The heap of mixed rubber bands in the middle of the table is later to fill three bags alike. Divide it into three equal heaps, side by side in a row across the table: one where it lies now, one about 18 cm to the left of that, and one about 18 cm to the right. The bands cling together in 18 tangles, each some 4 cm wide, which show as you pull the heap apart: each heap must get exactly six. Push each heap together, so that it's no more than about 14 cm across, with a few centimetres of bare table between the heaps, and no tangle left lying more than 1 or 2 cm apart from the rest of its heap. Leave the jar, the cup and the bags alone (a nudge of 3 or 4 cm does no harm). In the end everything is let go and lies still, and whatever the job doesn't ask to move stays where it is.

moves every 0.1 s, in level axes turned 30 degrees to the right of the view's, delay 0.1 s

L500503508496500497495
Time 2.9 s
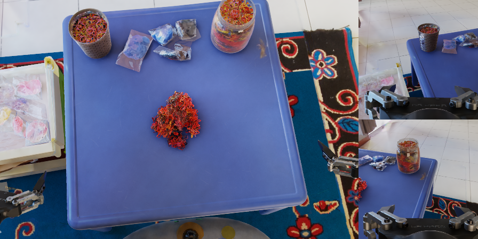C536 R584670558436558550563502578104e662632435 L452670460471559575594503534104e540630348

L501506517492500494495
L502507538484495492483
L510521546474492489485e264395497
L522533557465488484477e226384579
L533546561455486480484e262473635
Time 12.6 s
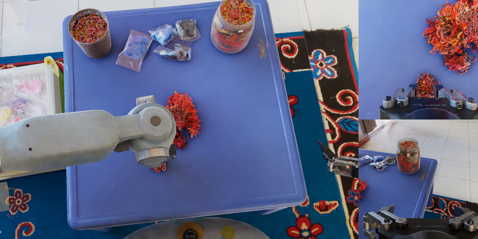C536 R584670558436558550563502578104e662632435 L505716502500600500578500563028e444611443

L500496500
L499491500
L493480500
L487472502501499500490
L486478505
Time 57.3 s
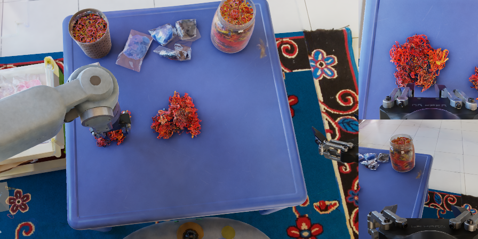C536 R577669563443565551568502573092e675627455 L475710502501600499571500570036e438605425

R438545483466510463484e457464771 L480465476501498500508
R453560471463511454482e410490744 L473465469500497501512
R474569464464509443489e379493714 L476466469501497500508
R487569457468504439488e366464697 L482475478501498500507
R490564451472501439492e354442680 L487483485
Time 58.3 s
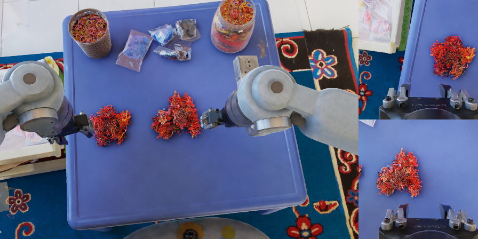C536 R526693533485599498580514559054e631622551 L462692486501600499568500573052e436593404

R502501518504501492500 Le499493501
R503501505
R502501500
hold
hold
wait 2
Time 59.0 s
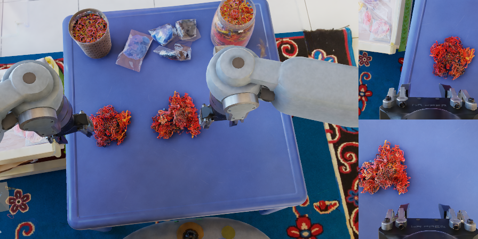C536 R527695536500600500581500559053e614612560 L462691486501600499568500573052e436592404

hold
hold
R492500494 L493497495
R483500488 L486494489
R478500484e472492505 L480493486
R480500486e472486506 L481492487
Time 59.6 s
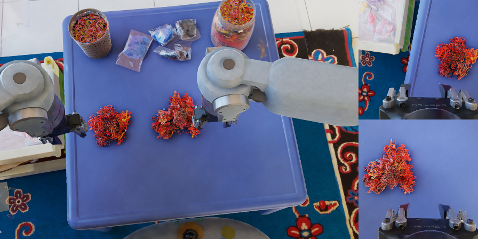C536 R524696532500600499581500558053e611612560 L458690484501600499569500573052e436590401

R487499494 L488495493
R495500498 L495497499
hold
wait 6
R491503497
R482506493500502500500
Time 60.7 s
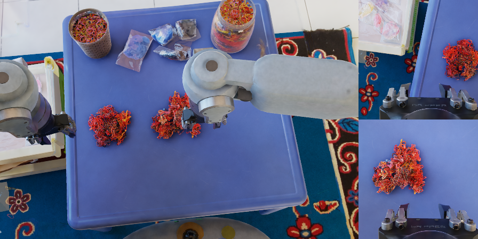C536 R519696530500600500581500558053e602609561 L455688481501600500568500573052e437589397

R466512487500504500500e461500496
R455517484500505500500e449502492
R457526487501505500500
R464536490501506500500
R483536494500504499500
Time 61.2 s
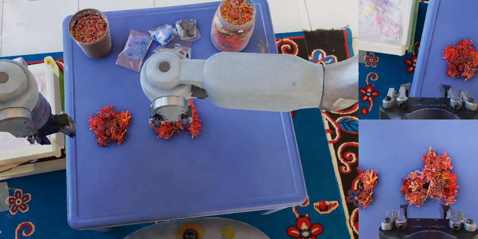C536 R500704523499600500585501553053e585612557 L455688481501600499568500573052e437589397

R496529498
R502518502
R502512499
R500506499500500499466
R501504499500500499466
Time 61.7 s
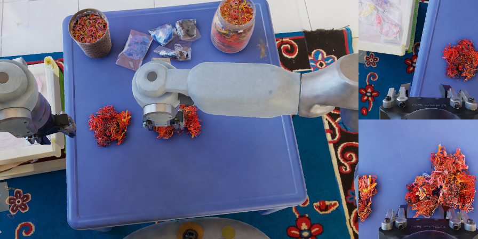C536 R497714522500600500586500550048e580617553 L455688481501600499568500573052e437589397

R501502499500500500475
R502501500500500500488e500496502
R501501500500500500488e499496502
R501500500500500500488
hold
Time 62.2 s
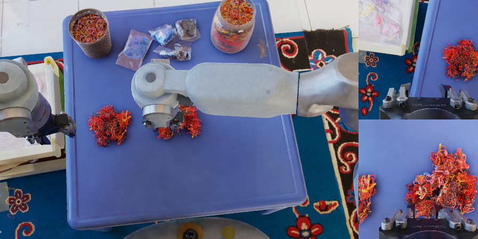C536 R498715522500600501586500550031e580616554 L455688481501600499568500573052e437589397

hold
R500492500500500500504
R500483500
R505466505500499500500
R510453508500498501500
R530461520500496501500
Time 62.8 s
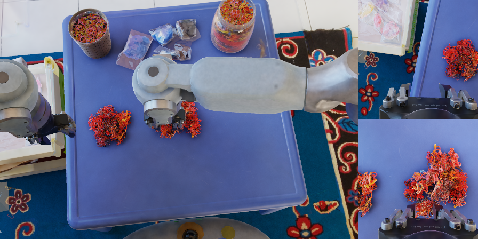C536 R501704524501600500586499551031e586612557 L455688481501600499568500573052e437589397

R549475528500494501500
R556487531500495500500
R550488525500495500490
R534492517500496500504
R521495510
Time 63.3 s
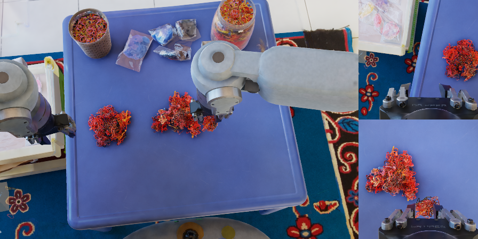C536 R522696536500600500582500557031e606604563 L455688481501600499568500573052e437589397

R509497503e508487503
R503499501e501489503
R500499500500500500490
hold
R499500499500500500504
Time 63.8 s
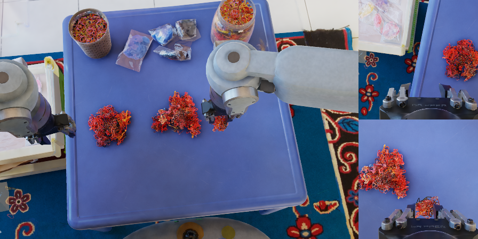C536 R526695538500600500581500558031e611600563 L455688481501600499568500573052e437589397

hold
R503504509500501500500
R507509518500503500500
R514517534500506500500
R518523541500508500500
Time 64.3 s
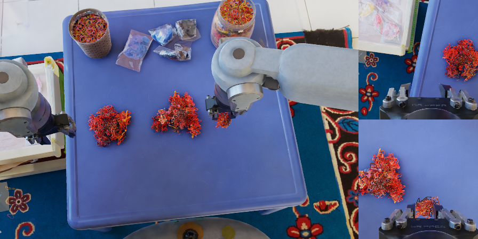C536 R527697543499600500582501557031e614600563 L455688481501600499568500573052e437589397

R521528545500509499500
R519529543500508499500
R514530530500506499500
R508529516500504499500
R504523503
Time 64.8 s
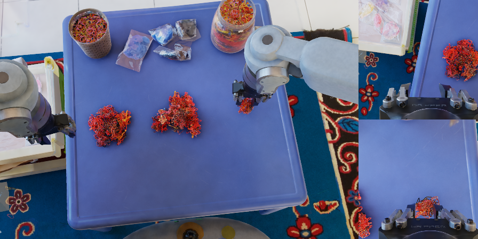C536 R535712562499600500589501546031e620602562 L455688481501600499568500573052e437589397

R502515500
R501508500500500500514
R501505500500500500510
R501503500500500500507
hold
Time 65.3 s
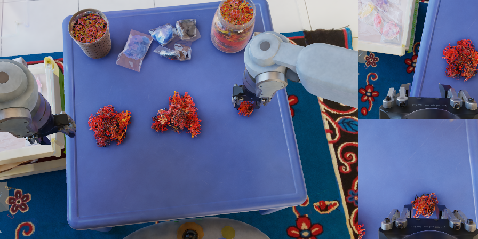C536 R535716562499600500589501546040e620605561 L455688481501600499568500573052e437589397

hold
hold
R500493500
R500484500
R492473489501498500500
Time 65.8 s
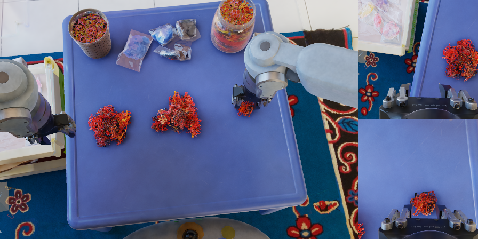C536 R536715561500600499589500546040e619604561 L455688481501600499568500573052e437589397

R484467477501496500500
R473469459500493501507
R468473452500492501507
R468476448500492501509
R470476451500492501505
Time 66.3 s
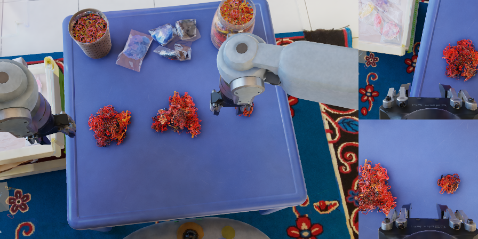C536 R526701545500600500585500553046e612602563 L455688481501600499568500573052e437589397

R479483465500494500500
R486488479500496500500
R494494492
R497497497
hold
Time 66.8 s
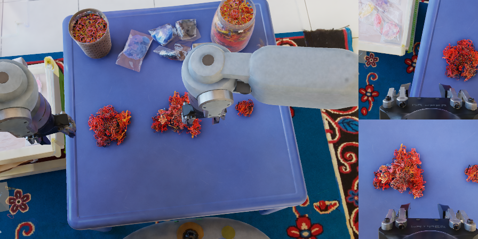C536 R518695532500600500581500559050e601602563 L455688481501600499568500573052e437589397

hold
R489502499500501500496
R478504498500502500500
R458508496500504500500
R445511496500506500500
R447524497500506500500
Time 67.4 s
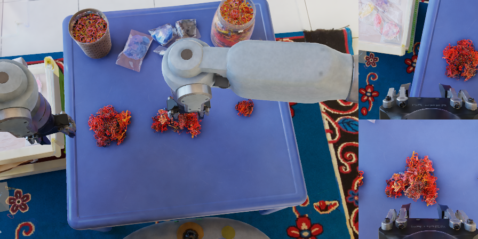C536 R503698529500600500583500556047e589605560 L455688481501600499568500573052e437589397

R457536500500506500500
R480537501500505499500
R496531501
R501520502e501516494
R501513500e502514495
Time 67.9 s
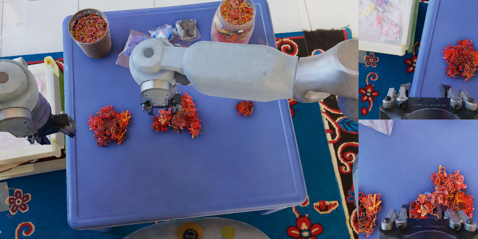C536 R492711530500600500586500551047e576612554 L455688481501600499568500573052e437589397

R501507499500500500472
R501505499500500500472
R500504498499500500479
R499504498499500501486
R499504498499500501486
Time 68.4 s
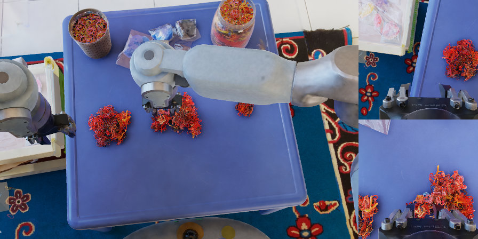C536 R492713530500600501586499551033e577615554 L455688481501600499568500573052e437589397

R499504497499500501486
R499504497
R499504497
R499504497
R499504497
R500495499500500500504
R500486500
R502471501
R503459503500499501500
R520463507500497501500
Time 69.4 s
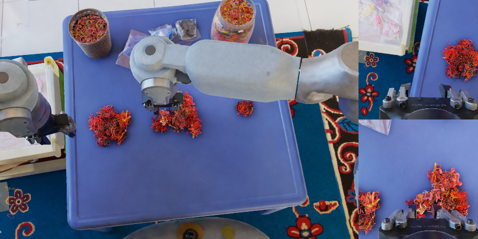C536 R494706530501600500586499551027e579612555 L455688481501600499568500573052e437589397

R538473510500496501500
R551486511500496500500
R552491509500495500500
R549495509500495500500
R546496508500496500500
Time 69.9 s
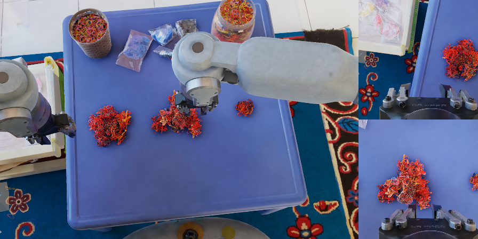C536 R514696536500600500583500556026e598605562 L455688481501600499568500573052e437589397

R532497504
R520498502500498500500e518484503
R508498500e506487503
R503499502
hold
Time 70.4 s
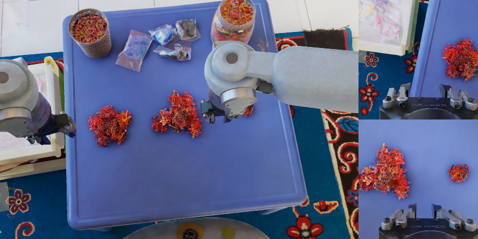C536 R526695538500600500581500558026e610600563 L455688481501600499568500573052e437589397

hold
hold
R493500494500500500526
R486500489500500500526
R481500486500500500519
R479500486500500500505
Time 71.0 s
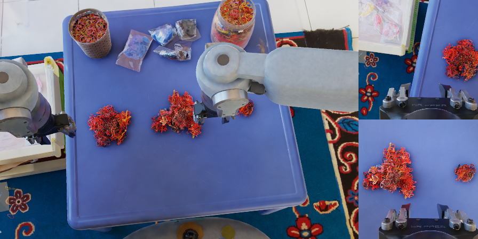C536 R521695534500600500581500559051e606601563 L455688481501600499568500573052e437589397

R487499491e484496500
R496499498e494494501
R500500503
hold
hold
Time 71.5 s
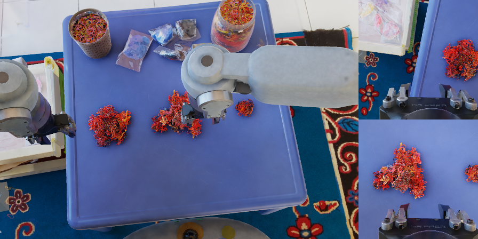C536 R518695532500600500581500559051e600601563 L455688481501600499568500573052e437589397

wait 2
R492500499500508500500
R485501498500515500500
R472503496500527500500
R463504496500537500500
R458506495500540500500
R459508497500541500500e468533481
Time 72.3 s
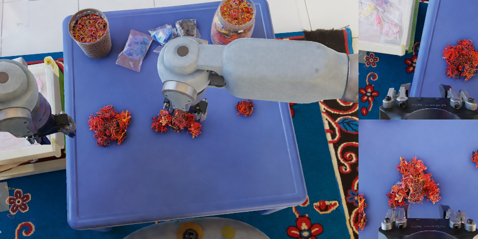C536 R506697531500600501598500517051e590606560 L455688481501600499568500573052e437589397

R468525497499536500500e477543477
R477542495498531500500
R491542498499520499500
R497530500500509500500e500527485
R500518502500504500500e504521489
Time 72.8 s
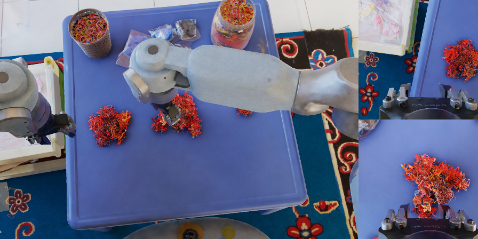C536 R494710530500600501594500467051e580621551 L455688481501600499568500573052e437589397

R501512496498503499500
R500505499499501500467
R499502500500500500467
R500501500500500500475
R500500500500500500490
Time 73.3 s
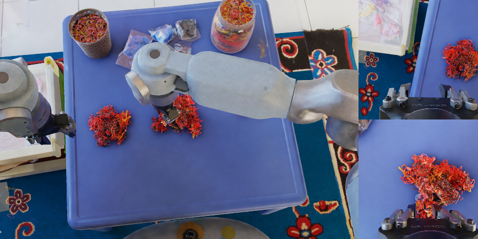C536 R494715530500600500593500464029e581626549 L455688481501600499568500573052e437589397

R500500500500500500490
R500500500500500500490
R500493500500499500504
R500485500500497500500
R500468501500494501490
R500455501500492501490
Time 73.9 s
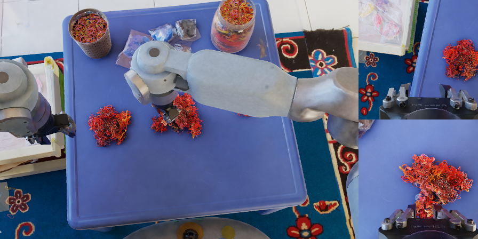C536 R494711529501600500594499466029e582624550 L455688481501600499568500573052e437589397

R516457506500479501504
R533465510500466501500
R550483514501461500490
R554493512501459500490
R553499510500462500504
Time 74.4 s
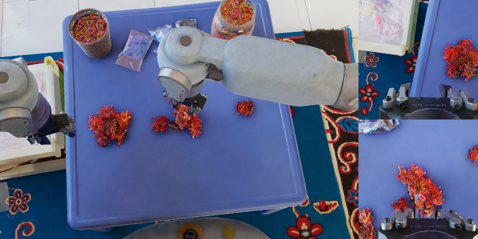C536 R508696534500600500599500517029e594612559 L455688481501600499568500573052e437589397

R547498510500465500500
R533498506500476500490e530477507
R521499503500486500490e517477506
R509498502501493500504
R504499502
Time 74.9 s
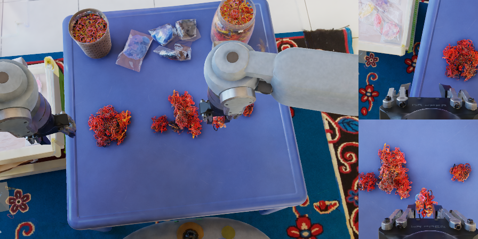C536 R526696538500600500582500558029e611603563 L455688481501600499568500573052e437589397

R500499500500500500490
hold
R500500500500500500504
R506504507500501500500
R513509513500503500490
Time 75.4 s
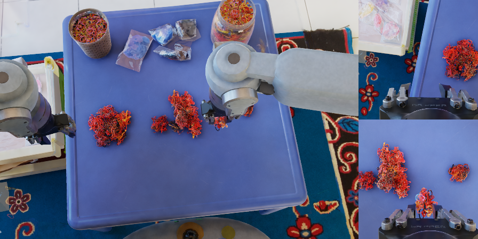C536 R526696538500600500581500559029e613602563 L455688481501600499568500573052e437589397

R524517525500506500490
R531523531500508500504e530495497
R534527535500509499500e530495496
R533527534500508499490
R522528522500505499490
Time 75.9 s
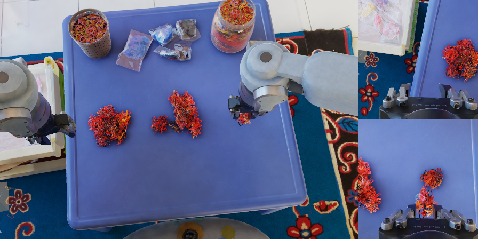C536 R538705552499600500587501549029e624601561 L455688481501600499568500573052e437589397

R513529510500503499504
R504522501
R503515501499500499490
R501508500499500500514
R500505500500500500510
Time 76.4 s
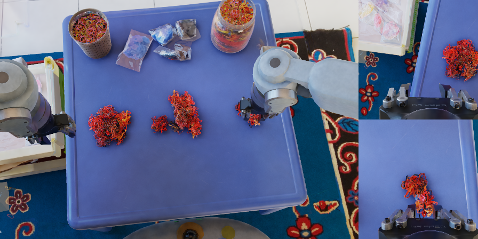C536 R543715556500600500589500546031e627604560 L455688481501600499568500573052e437589397

R500503500500500500507
hold
hold
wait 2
R500492500
R500484500
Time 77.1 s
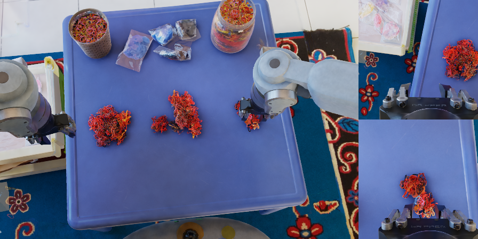C536 R543716556500600500589500546038e626604560 L455688481501600499568500573052e437589397

R489473491501498500500
R478467481501496500500
R462469467500494501508
R457474461500493501508
R456477458500492501511
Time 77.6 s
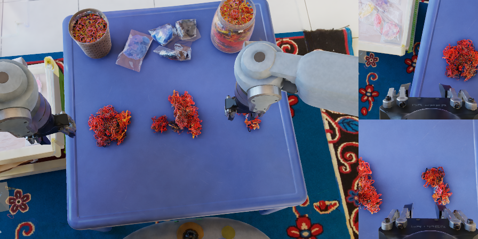C536 R534704547501600500586499551042e619602562 L455688481501600499568500573052e437589397

R458477461500493501506
R469483472500495501505
R480489484500497501500
R493495495
R497497499e494494501
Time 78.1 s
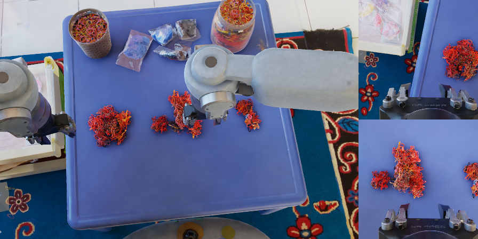C536 R518696531500600500581501559051e603603563 L455688481501600499568500573052e437589397

Re497494501
hold
hold
hold
R489502497500501500500
R477505494500502500500
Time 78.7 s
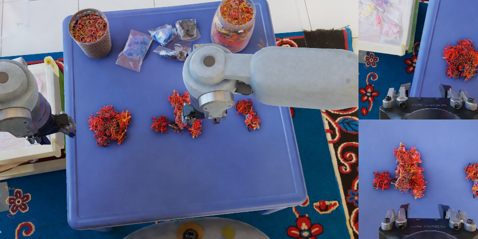C536 R517696531499600500581501558051e598603562 L455688481501600500568500573052e437589397

R458509488500504499500
R444512485500506499500
R447527486500506500500
R460542492501506500500
R482543497500504499500
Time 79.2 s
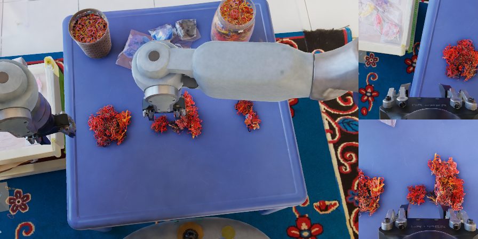C536 R495703525499600500585501553051e580608557 L455688481501600500568500573052e437589397

R497534500e496524488
R502522504e503518493
R502514499
R499505500500500500480
R499502501501500500480
